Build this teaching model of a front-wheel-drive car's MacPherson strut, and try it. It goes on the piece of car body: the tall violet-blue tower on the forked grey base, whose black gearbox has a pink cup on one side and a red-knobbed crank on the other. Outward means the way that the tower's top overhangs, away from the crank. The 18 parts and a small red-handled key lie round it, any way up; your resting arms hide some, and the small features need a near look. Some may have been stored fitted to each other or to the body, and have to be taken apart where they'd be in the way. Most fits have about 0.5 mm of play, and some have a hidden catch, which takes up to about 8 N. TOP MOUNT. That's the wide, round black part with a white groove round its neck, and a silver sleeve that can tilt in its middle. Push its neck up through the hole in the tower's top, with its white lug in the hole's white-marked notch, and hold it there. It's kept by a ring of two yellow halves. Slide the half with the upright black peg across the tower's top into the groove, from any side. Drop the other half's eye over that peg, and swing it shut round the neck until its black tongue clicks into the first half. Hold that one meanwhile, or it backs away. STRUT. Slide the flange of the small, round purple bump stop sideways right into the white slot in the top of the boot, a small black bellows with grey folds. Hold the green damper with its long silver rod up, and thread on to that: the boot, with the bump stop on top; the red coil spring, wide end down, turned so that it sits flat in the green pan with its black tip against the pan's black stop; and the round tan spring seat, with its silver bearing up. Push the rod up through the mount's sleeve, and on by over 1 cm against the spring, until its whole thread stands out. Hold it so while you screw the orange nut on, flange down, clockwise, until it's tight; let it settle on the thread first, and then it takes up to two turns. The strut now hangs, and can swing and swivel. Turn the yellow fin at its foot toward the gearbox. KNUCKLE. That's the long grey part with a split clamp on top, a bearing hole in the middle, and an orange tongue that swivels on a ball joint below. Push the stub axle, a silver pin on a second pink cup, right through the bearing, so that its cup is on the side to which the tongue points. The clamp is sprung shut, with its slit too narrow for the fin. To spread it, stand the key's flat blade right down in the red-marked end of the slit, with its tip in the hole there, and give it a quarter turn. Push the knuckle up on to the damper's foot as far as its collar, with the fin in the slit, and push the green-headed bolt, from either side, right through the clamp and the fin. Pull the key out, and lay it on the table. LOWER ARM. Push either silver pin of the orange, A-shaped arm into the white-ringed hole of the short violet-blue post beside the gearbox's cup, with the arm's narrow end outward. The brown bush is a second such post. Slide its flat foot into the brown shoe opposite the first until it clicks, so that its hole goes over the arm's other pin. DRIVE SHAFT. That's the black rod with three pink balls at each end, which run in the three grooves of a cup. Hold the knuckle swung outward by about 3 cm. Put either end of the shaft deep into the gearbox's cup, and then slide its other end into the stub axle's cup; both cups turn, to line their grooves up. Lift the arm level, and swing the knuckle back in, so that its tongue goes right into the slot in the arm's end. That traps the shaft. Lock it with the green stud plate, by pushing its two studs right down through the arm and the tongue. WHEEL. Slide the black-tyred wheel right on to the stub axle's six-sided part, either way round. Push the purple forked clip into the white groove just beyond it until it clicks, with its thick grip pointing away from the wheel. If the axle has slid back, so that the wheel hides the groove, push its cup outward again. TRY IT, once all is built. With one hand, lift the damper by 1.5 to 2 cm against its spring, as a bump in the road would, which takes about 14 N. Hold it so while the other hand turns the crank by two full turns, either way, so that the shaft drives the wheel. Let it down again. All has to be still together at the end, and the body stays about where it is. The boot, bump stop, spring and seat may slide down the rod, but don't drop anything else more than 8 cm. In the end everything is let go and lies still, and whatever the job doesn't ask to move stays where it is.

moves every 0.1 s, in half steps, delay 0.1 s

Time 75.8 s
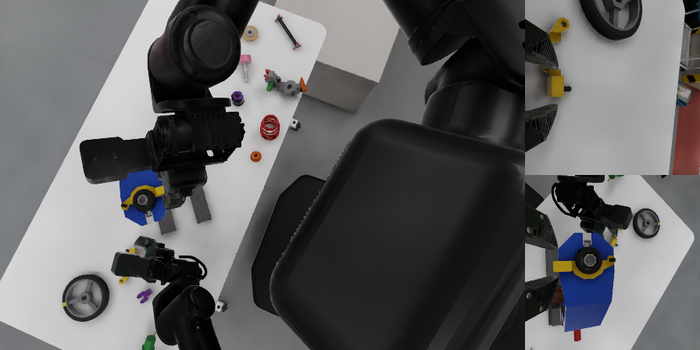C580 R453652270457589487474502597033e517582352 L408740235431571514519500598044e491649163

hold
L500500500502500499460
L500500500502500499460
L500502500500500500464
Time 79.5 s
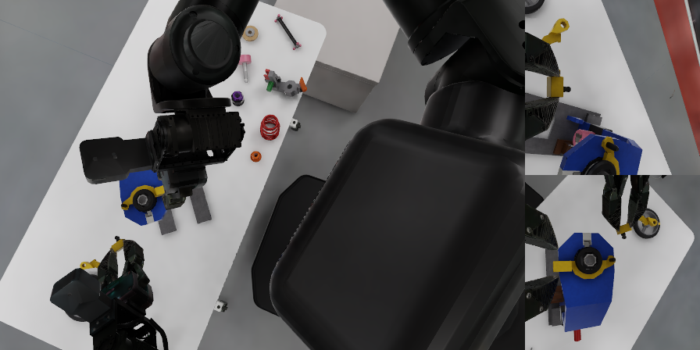C580 R453652270457589487474502597033e517582352 L427674243463572558583498556025e476608128

L529404523503538505490
L528404521503538505490
L529404523504538507490
L527406524504536507490
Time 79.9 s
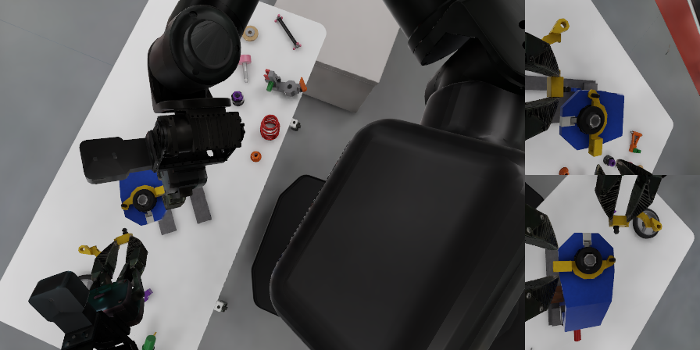C580 R453652270457589487474502597033e517582352 L436657246482572567595496530025e473600127

L529408523504538507490
L528410526504538507490
L530416525504538507490
L527448524506538506490
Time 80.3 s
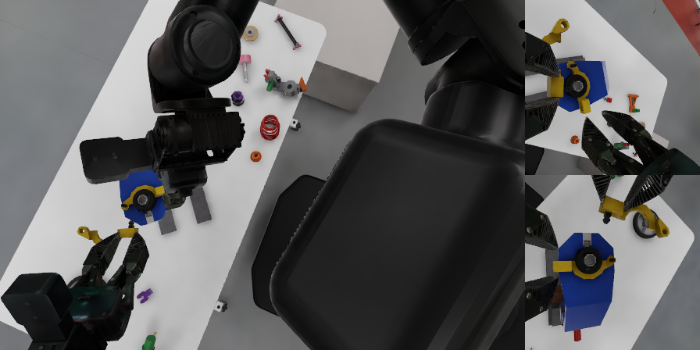C580 R453652270457589487474502597033e517582352 L444642249501571570600497502025e469597130

L523480521503538505490
L522524515501532502490
L514542513503526501490
L515550506502520499490
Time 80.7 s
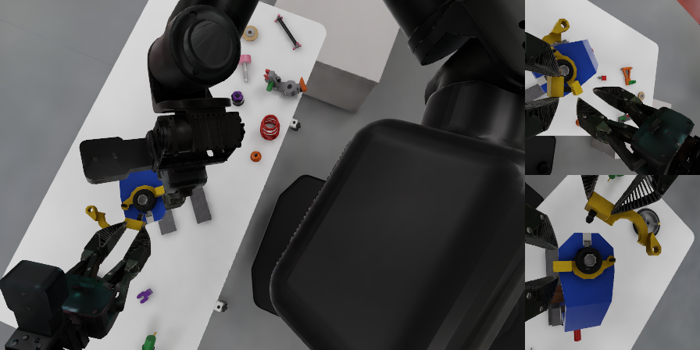C580 R453652270457589487474502597033e517582352 L447641252516571569597500478025e467598133

L513540507502516499490
L510522506502510499490
L506514506503508501490
L503514505501508502490
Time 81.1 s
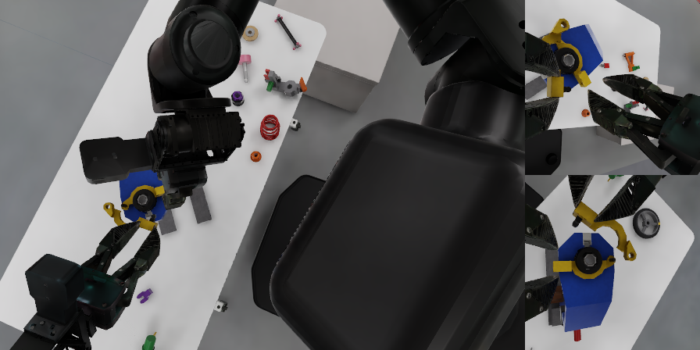C580 R453652270457589487474502597033e517582352 L449648252523570567595499469025e467601133

L506516506501508502490
L504512507503506501490
L503510505503506501490
L503510505501506502490
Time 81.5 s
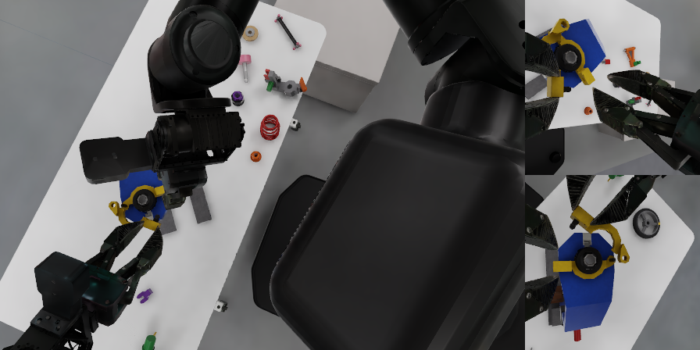C580 R453652270457589487474502597033e517582352 L449652252526570566594499465025e467602133

L504510507501506502490
L504506507501506502490
L503500505
L501496506
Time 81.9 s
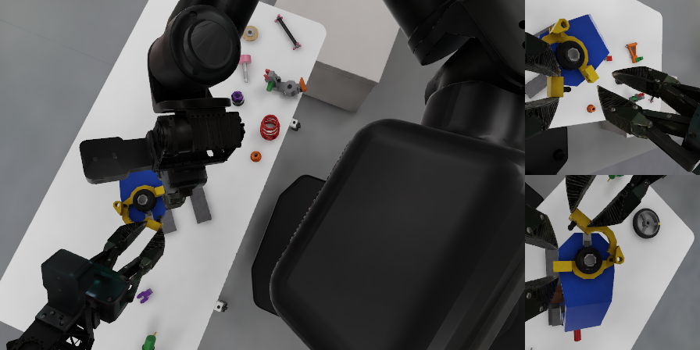C580 R453652270457589487474502597033e517582352 L450655252528571565593498463025e467603134

L501494506
L501494506
L501494506
L501494506
L500494504
L499496503
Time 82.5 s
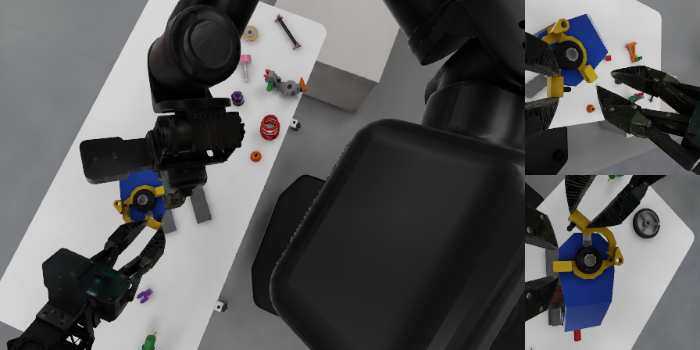C580 R453652270457589487474502597033e517582352 L450655253528571565593499462025e467604134

hold
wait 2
L502504499503498501490
L502510499505494502490
L502512495
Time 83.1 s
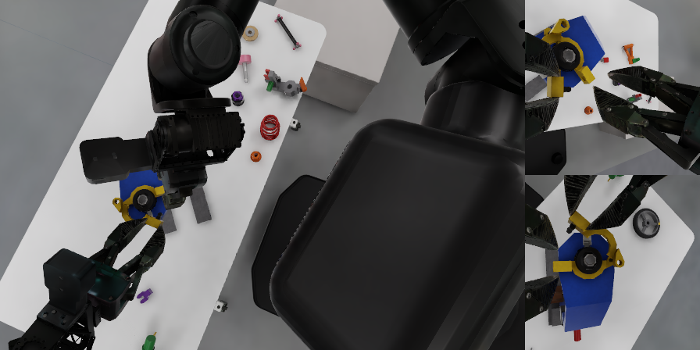C580 R453652270457589487474502597033e517582352 L450654253526569567593501463025e467604134

L502508495
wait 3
L499502498
L499504498
L499508498498500501490
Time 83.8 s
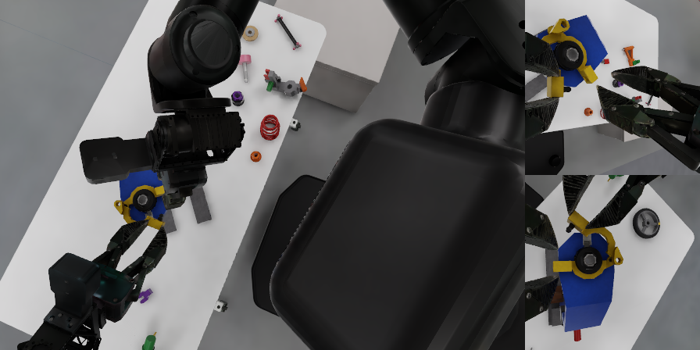C580 R453652270457589487474502597033e517582352 L450656253526569568593501464025e468603133

L498512497
L501514497
L502516499
L500512500
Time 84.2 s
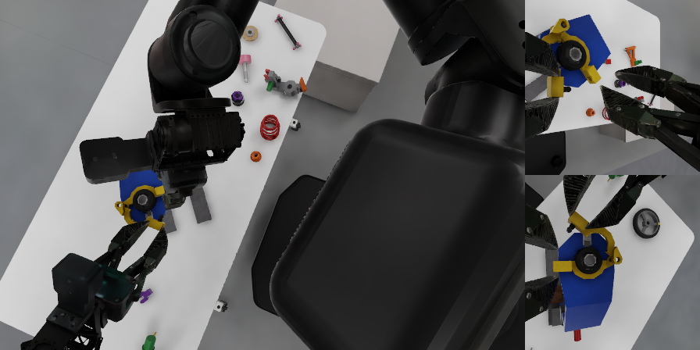C580 R453652270457589487474502597033e517582352 L450657253525570567593501464025e469604133

L500512500
L500514500
L500512500
L500510500
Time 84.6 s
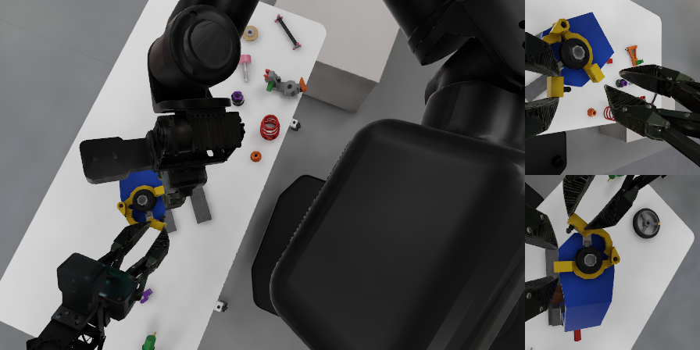C580 R453652270457589487474502597033e517582352 L450660252525570567593501464025e469604133

L500510500
L500508500
L500504500
hold
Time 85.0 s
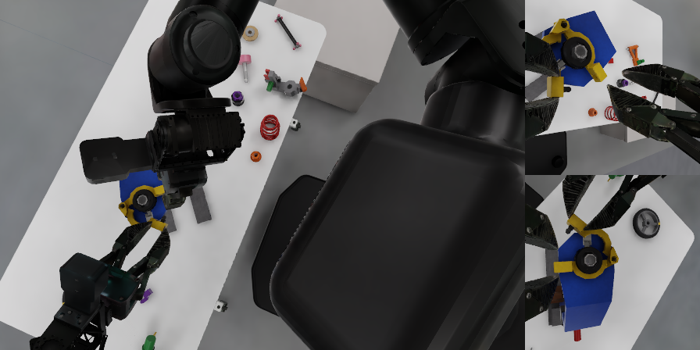C580 R453652270457589487474502597033e517582352 L450661252525570567593501464025e469605133

hold
L500502504499496498490
L501502506499492498490
L503500510500488500490
L506500510498486501490
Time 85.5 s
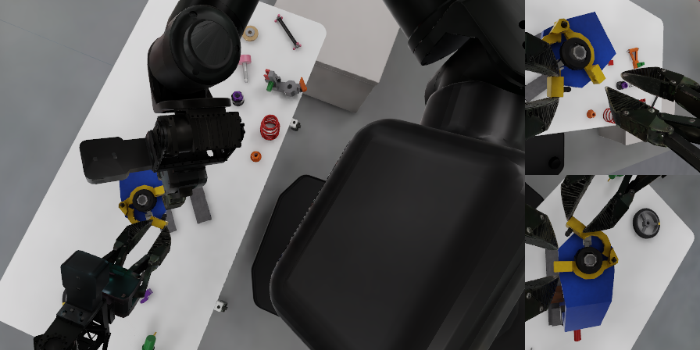C580 R453652270457589487474502597033e517582352 L450661254523569568595500468025e469605133

L505500509498484501490
L506500510500484500490
L505500509500484500490
L503500510500484500490
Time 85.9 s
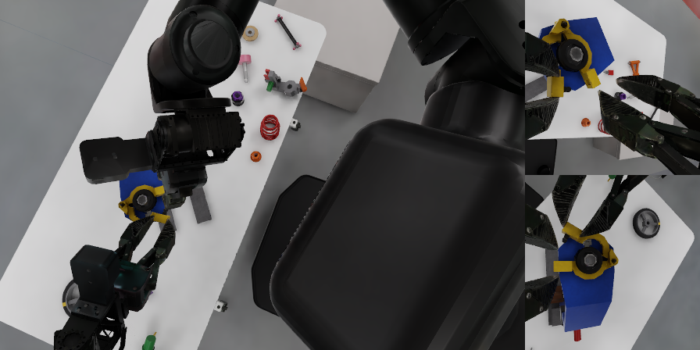C580 R453652270457589487474502597033e517582352 L451661256514570570598500480025e469606133

L503500510500484500490
L503500510498484501490
L503500510498484501490
L501500511500486500490
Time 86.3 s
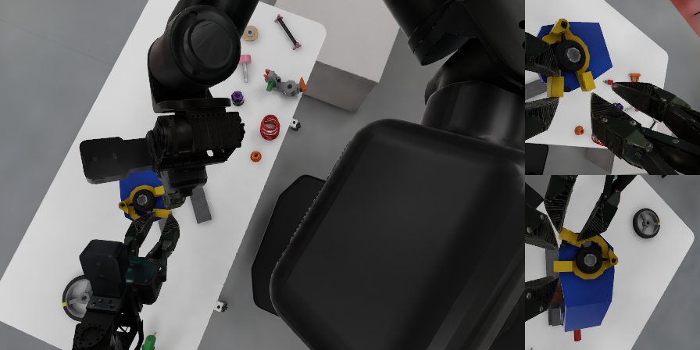C580 R453652270457589487474502597033e517582352 L452661258506570571600500492025e469608134

L501500511500486500490
L501500511500484500490
L501500511500484500490
L501500513500484500490
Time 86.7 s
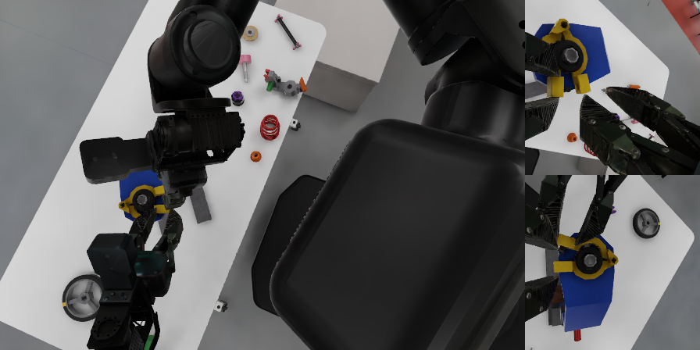C580 R453652270457589487474502597033e517582352 L452661261498570572600500503025e469611136

L500500509498486501490
L499500507498490501490
hold
hold
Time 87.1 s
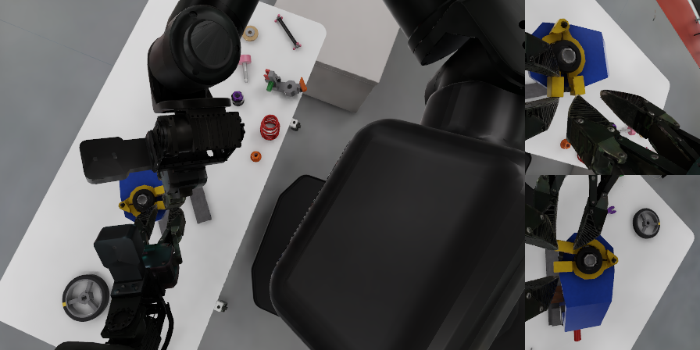C580 R453652270457589487474502597033e517582352 L452661262491570571599500512025e468614139

hold
hold
L500500500500500500514
L500500500500500500509
L500500500500500500507
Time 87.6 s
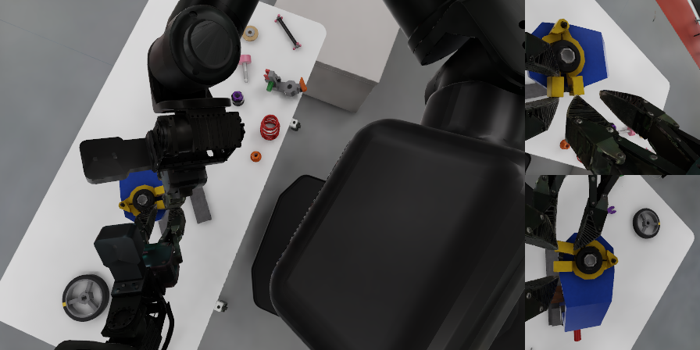C580 R453652270457589487474502597033e517582352 L452661263491570571599500512029e468614139

hold
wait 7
L500490488
L502480478
L508462466
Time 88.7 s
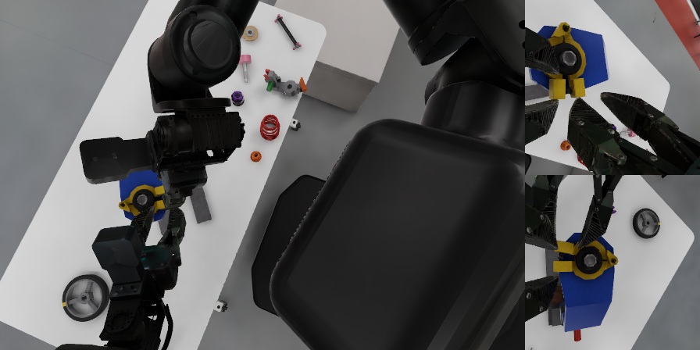C580 R453652270457589487474502597033e517582352 L452660261490570570599501513032e469612137

L512450456
L508428457
L508412461
L501398465
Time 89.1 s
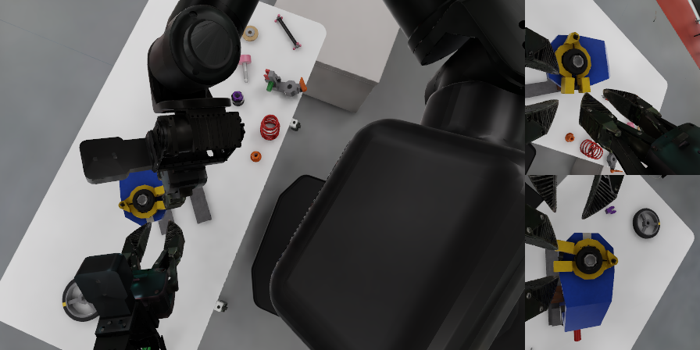C580 R453652270457589487474502597033e517582352 L454648253492571570599499513033e471602130

L499394466
L497412474
L496430480
L501464490
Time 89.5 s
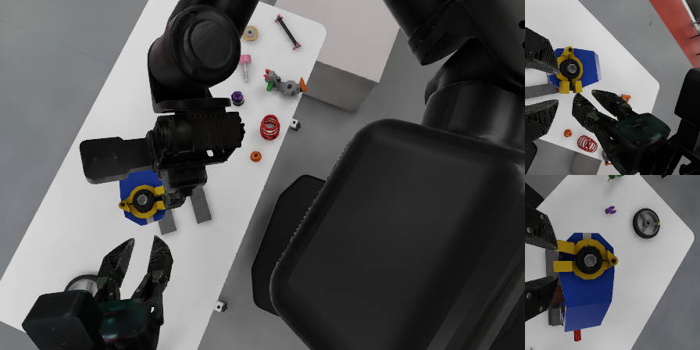C580 R453652270457589487474502597033e517582352 L454630246491570570599500513033e473590126

L499488498
L504500500
L507500501
L507502501
L507502501
L505502502
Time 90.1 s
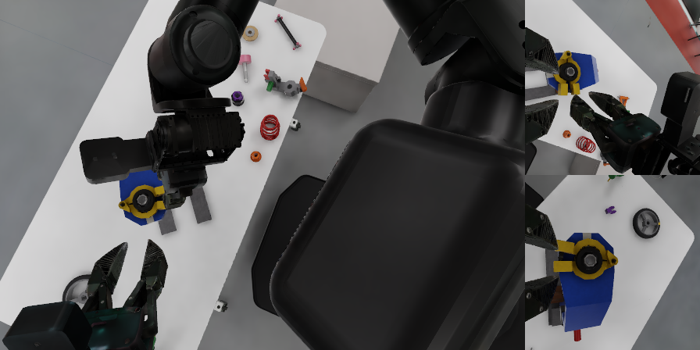C580 R453652270457589487474502597033e517582352 L454627246490570571599501513033e473588125

L504500500
Le506496494
hold
hold
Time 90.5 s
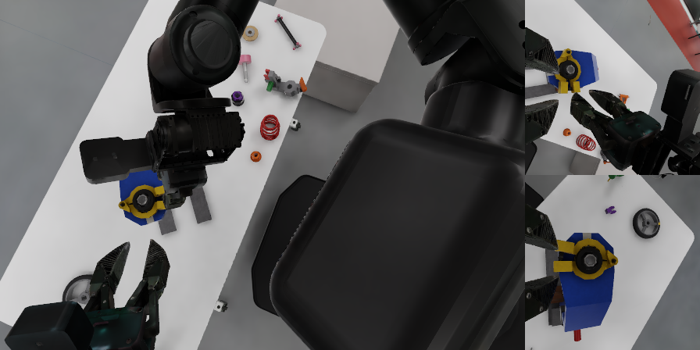C580 R453652270457589487474502597033e517582352 L454627246491570571599500512033e473588125

hold
R504502500498500505507
R506504499498500513507
R516510496495498519519
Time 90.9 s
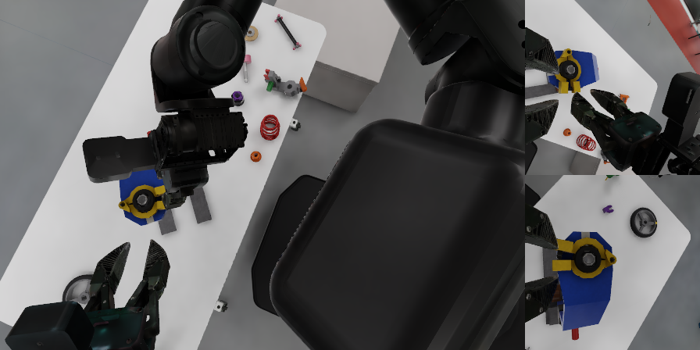C580 R453651271454588487475501597036e518583353 L454627246491570571599500512033e473588125

R518510495494498522516
R519512497495498512511
R518512495495498512517
R513508495496498518515
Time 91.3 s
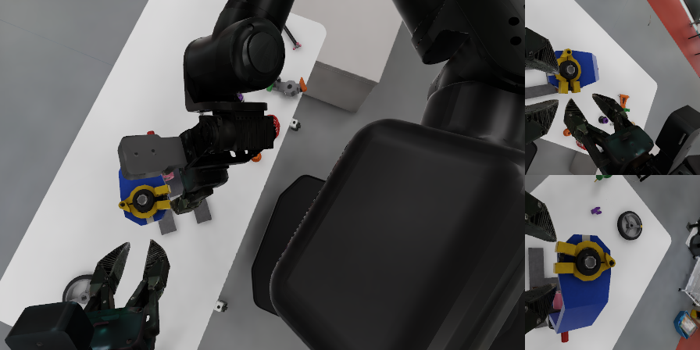C580 R455652270442580484473500596054e525588357 L454627246491570571599500512033e473588125

R520514496495498512511
R518512495494498510511
R512510498495500512508
R512510498497500506506
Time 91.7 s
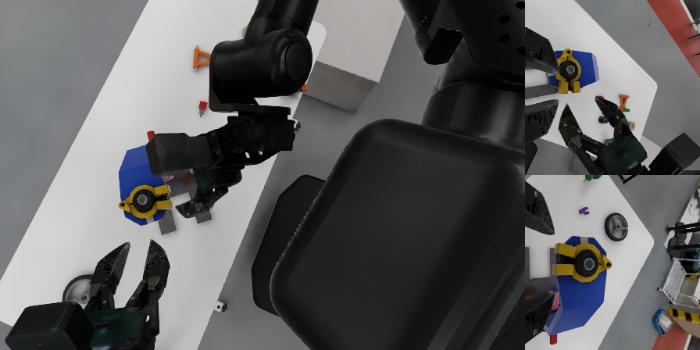C580 R456653270433572481472499596069e531592359 L454627246491570571599500512033e473587125

R510508497
R503502498
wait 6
R491510496
R482520492
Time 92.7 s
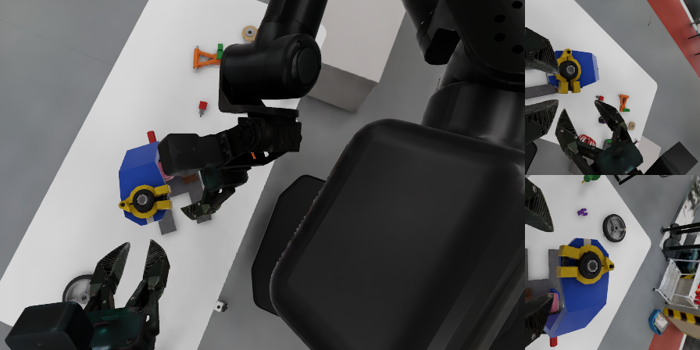C580 R457654269432571480472500596073e533594359 L454627246491570571599500512033e473587125

R478526489502502499500
R481522490
R484518493
R488514495
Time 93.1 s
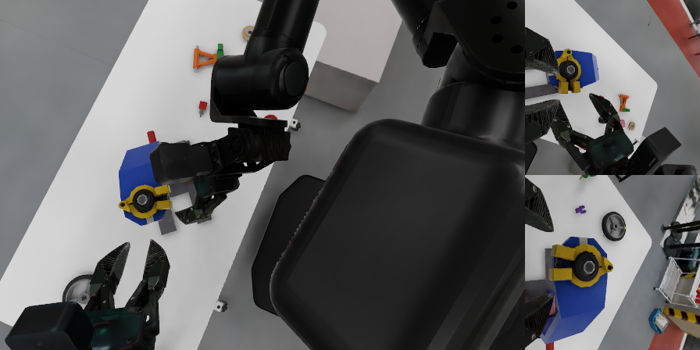C580 R454658268432571481473499596073e529597357 L454627246491570571599500512033e473587125

R490512494
R491510496499502498500
R489510497
R489512497
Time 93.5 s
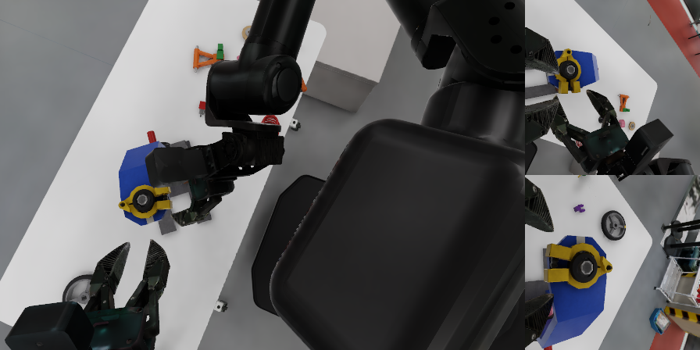C580 R452661267432571482474500596073e527598356 L454627246491570571599500512033e473587125

R491510496
R496506497
hold
hold
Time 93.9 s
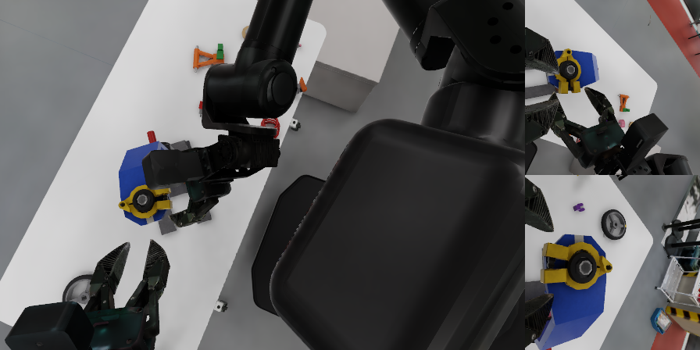C580 R450662267432571482474500597073e526599355 L454627246491570571599500512033e473587125

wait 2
R497500499500500500485
R497500499501500502485
R500498500501500502476
R503500501500500500483
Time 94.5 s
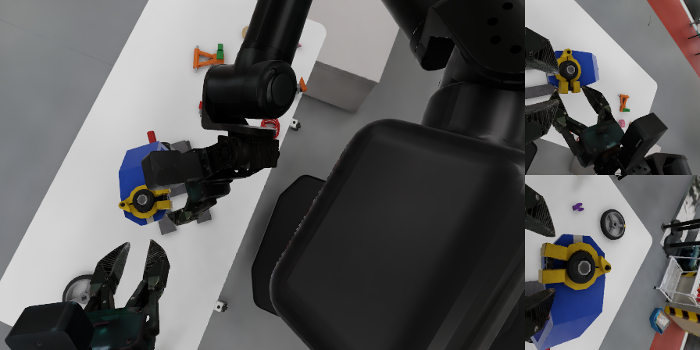C580 R450662267432571482474499597060e526599355 L454627246491570571599500512033e473587125

R500500500500500500489
hold
hold
hold
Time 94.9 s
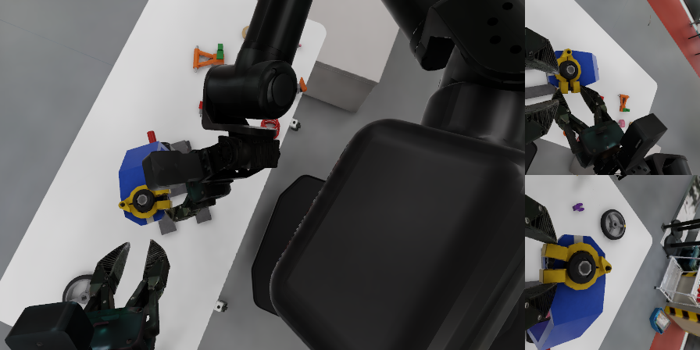C580 R450662267432571482474499597047e526599355 L454627246491570571599500512033e473587125

hold
R499500503500500500492
R498500505500500500493
R498500508500500500487
R498500508500500500491
R498500508500500500487
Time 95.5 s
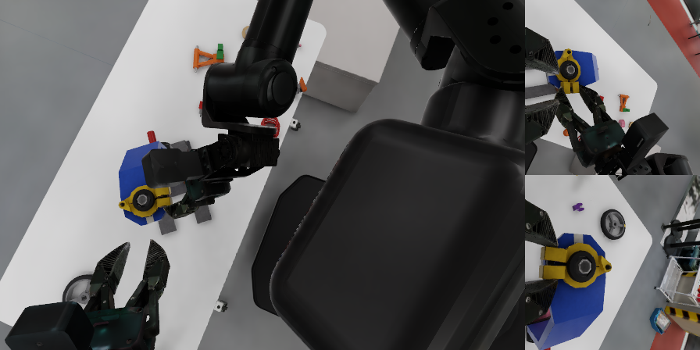C580 R450662267432571482474500597037e527599356 L454627246491570571599500512033e473587125

R500500504500500500491
R499502503500500500488
R501502502502500499488
R501502502502500499489
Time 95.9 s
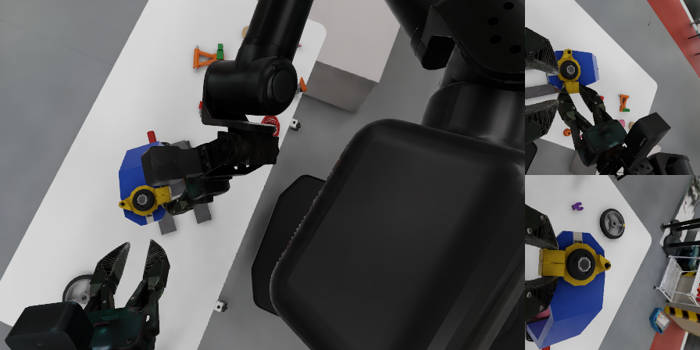C580 R450662268432571482474500597032e527599356 L454627246491570571599500512033e473587125

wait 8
R500500500
R502500499
R502500499500500500515
R502500499500500500515
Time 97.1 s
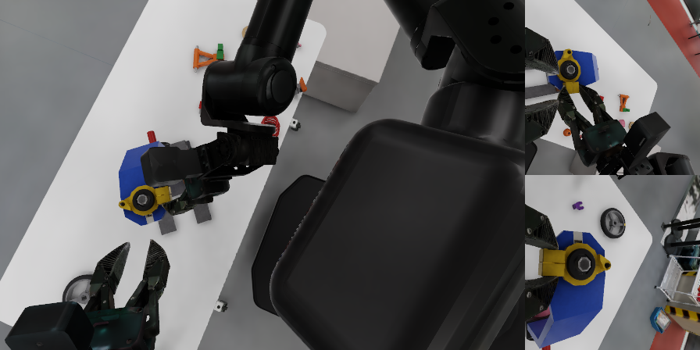C580 R450662268432571482474500597032e527598356 L454627246491570571599500512033e473587125

R501500497500500500512
R500498496500500500505
R500498496
hold
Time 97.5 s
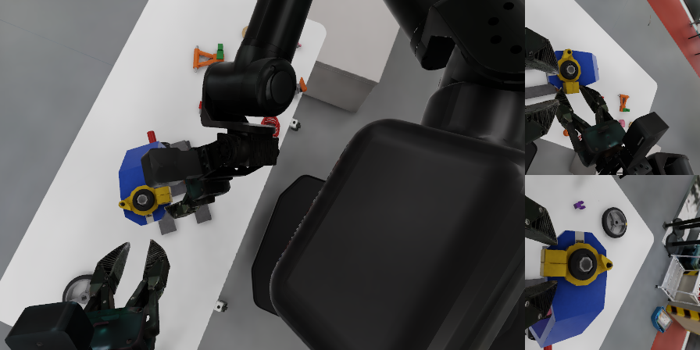C580 R450662268432572483474499597045e527598356 L454627246491570571599500512033e474587124

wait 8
R511488503 L493508488500492496500
R522476506 L489516476498486492500
R536466519 L485530456494476485500
R546464529 L480534447491470480500
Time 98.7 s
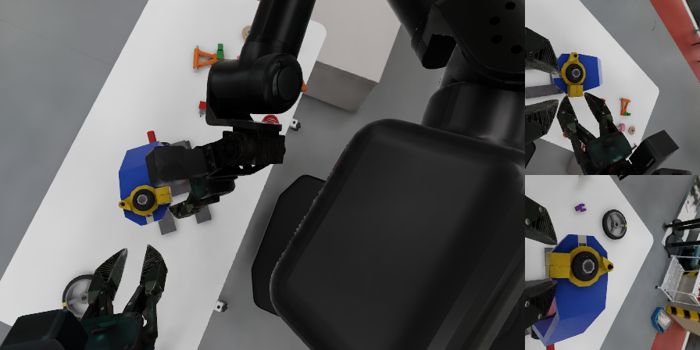C580 R453659268432571482474500597045e529597357 L453628243489571570598496520033e477583122

R537498546501502497500 L480536447490472483500
R524530555 L481526458494478485500e533454486
R521548559502504495500 L486528458494480485500
R519536538501504493500 L491518475497486490500
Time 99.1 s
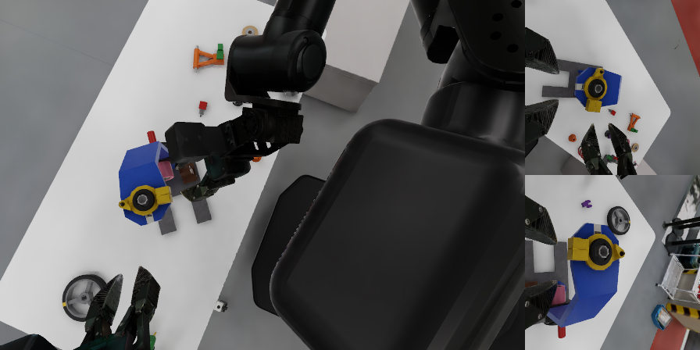C580 R459660277432572483475500597045e540595362 L449634233485576564592486537033e485573118

R517536539502504495500 L491518475497486490500
R517544548502502495500 L487520468496482489500
R524556560502504492500 L483524461493478488500
R516536541502504495500 L491516475495486491500
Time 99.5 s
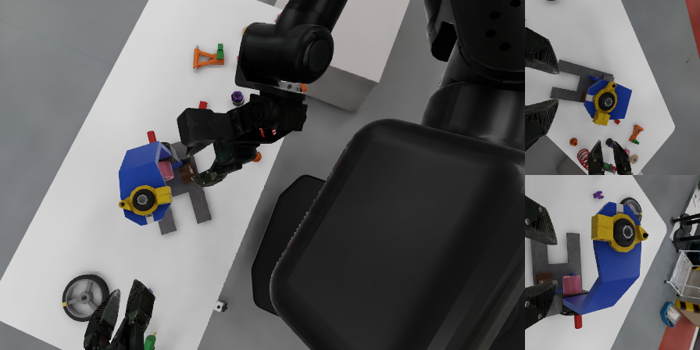C580 R462667285434574484476500597045e548595363 L446637228484578560585481548033e489568117

R518536540502502495500 L491516475497488490500
R517544548502502495500 L487520468496482489500
R522554561502506492500e551506501 L483524461495478487500
R517536539502504495500e534506499 L491516475497486490500
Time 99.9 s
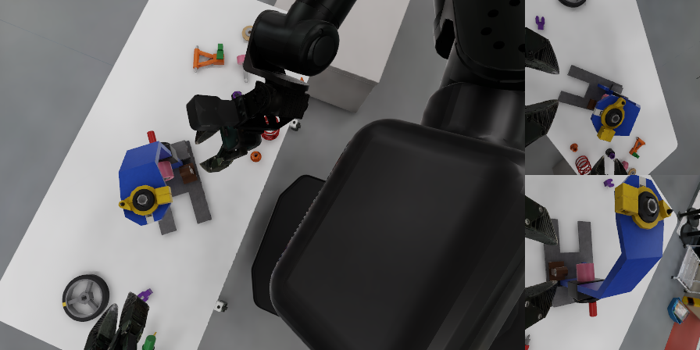C580 R465675293436576485477500597045e556594364 L444641222483581556578476558033e491565117

R517536539500504496505 L491516475497486490500
R517544548500502496505 L487520468496482489500
R523554563501504493500 L483524461495478487500
R518534540502504495500 L491516475495486491500
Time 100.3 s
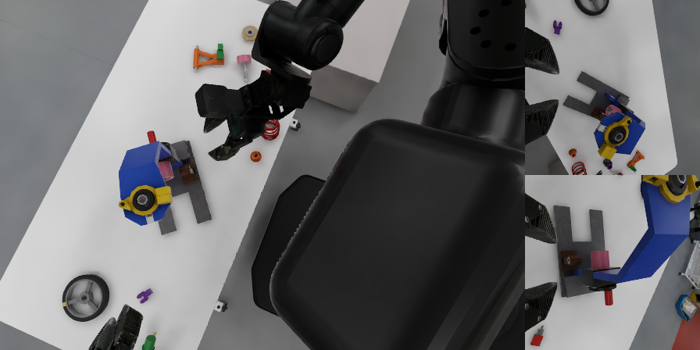C580 R468682302438577486479500598049e562595364 L442644216483584552568472568033e492563117

R518534540502504495500 L491516475495488491500
R517542548500502496500 L488520470496482489500
R522554561501504493500 L483524461495478487500
R518536540502504495500 L491516475498488492500
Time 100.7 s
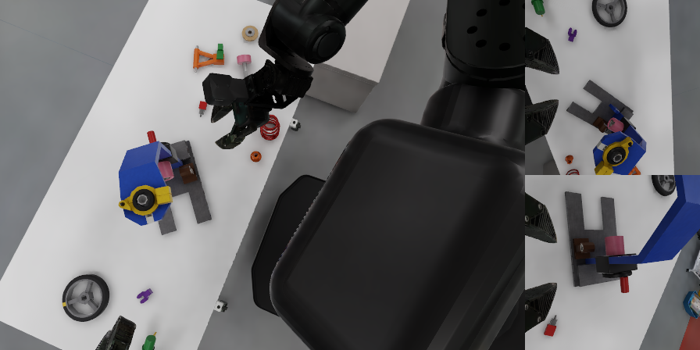C580 R471690310440579487480500598049e567594364 L439648211483586547558470576033e492562117

R517534539503504496500 L491516475498488492500
R519542547500504496500 L489520467496482489500
R526554559501504493500 L485524460495478487500
R518534540502504495500 L491516475495486491500
